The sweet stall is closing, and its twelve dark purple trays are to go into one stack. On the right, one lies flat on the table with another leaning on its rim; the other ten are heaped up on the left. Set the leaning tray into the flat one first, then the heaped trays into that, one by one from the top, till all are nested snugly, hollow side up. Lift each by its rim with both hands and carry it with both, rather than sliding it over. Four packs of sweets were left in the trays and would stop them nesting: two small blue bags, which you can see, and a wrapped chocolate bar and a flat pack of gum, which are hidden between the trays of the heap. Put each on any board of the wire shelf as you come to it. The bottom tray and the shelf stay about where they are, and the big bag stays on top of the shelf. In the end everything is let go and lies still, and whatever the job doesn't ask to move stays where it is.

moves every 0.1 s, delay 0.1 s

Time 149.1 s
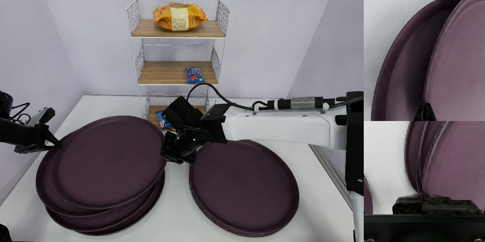C541 R490619340451584524415448506007 L405615347547581536588452492004

R542478488 L542483494500501497496
R546483489 L546487493
R549484490 L549489493
R549484493503498501494 L549488495502499497496
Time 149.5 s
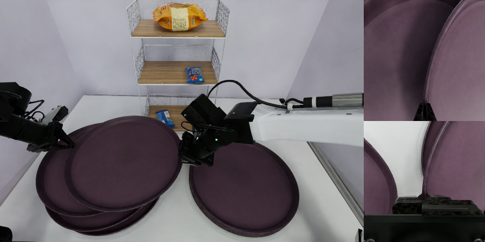C541 R502616335452585522415449509007 L417612344547582533588452492004

R547485495504497501494 L549489498502499497496
R548486498504496501494 L549489500502499497496
R548486500504496501494 L550489501503499497496
R548486500505496501494 L550489500503498497496
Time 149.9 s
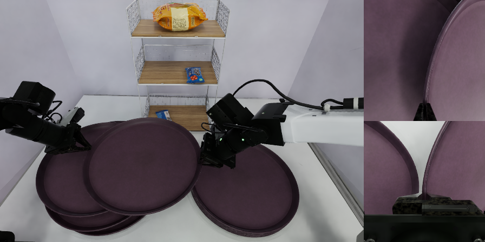C541 R517615334452585520415449510007 L431611342547582532588452493004

R549487501505496501494 L551489500503498497496
R549487502505495502494 L551489501503498497496
R549487504505495502494 L551489502503498498496
R536487504505496502494 L538489505503498498496
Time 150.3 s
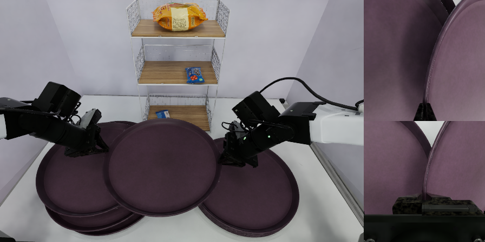C541 R531615334451585519415449509007 L446610339547582533588452496004

R536488504505495501494 L538489508503498498496
R538489504506494501494 L540489508503497498496
R546490505506493501494 L548489508503497498496
R537489503506494501494 L540489509504497498496
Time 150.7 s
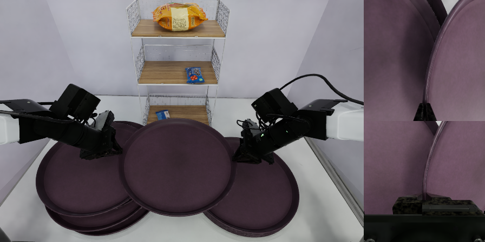C541 R543614336450585517415448508007 L457610338546582533588452498004

R537489504506493501494 L539490507504496498496
R537491505505492501494 L540491505504495499496
R545493506505491500494 L547492503503494499496
R536493504505492500494 L538492505503495499496
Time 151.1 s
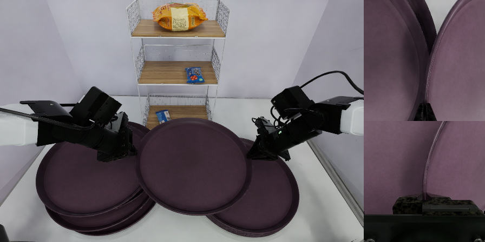C541 R554614338449584516415448504006 L468610337545582535587451501004

R534495505505490500494 L537494502503493499496
R534496507505489500494 L537496499503492499496
R541498510505487500494 L544497496503490499496
R532495509505489499494 L535496501503491499496
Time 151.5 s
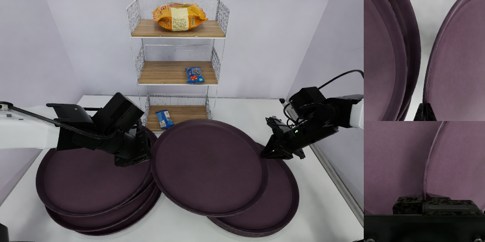C541 R565616340447584512415447500006 L480612334543582536587452505004

R530495511505487499494 L534497499504489498496
R529495512506486499494 L534497496504488498496
R533496515506484499494 L540499492504486498496
R534500515506483499494 L542502490504485498496
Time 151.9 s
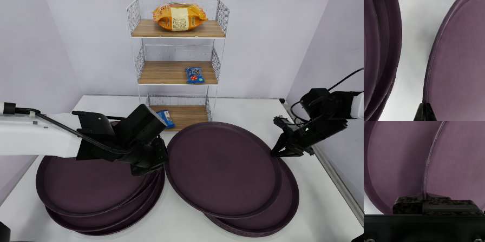C541 R575618344446584507416447493006 L490614330541582539586451513004

R531501515506482499494 L541504487504483498496
R523498513506483499494 L533502490504485499496
R520500513506483499494 L531504489504485499496
R517500512505483499494 L528504489503485499496
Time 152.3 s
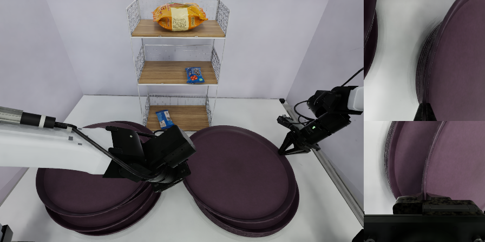C541 R584622348446584501417447482006 L501618323535582545584451524004

R513497509505486499494 L522502493503488499496
R509500508505486499494 L519505494503488498496
R506500507505487499494 L516506496503489499496
R505498508506488500494 L514504498504490499496
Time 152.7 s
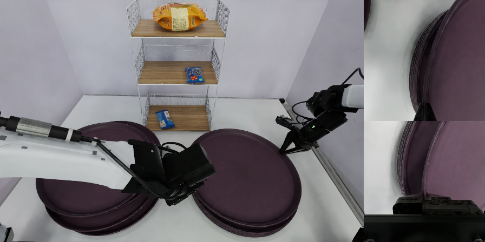C541 R587625352446584495419447473006 L508622319531582548581451532004

R505501507506490500494 L511506501504492499496
R503501504505492500494 L508505504504494499496
R502500504505493500494 L506504506504495499496
R503498504506494500494 L505503508505495499496
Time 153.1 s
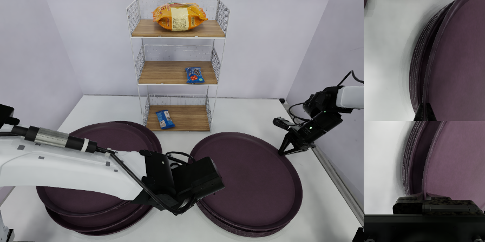C541 R587629353446584492421447469006 L510626316529582549579451537004

R503498504506494500494 L505503510505496500496
R502498503506495499494 L504503510505496500496
R502500502505495500494 L504505510505497500496
R502502501505495500494 L503507510505497500496
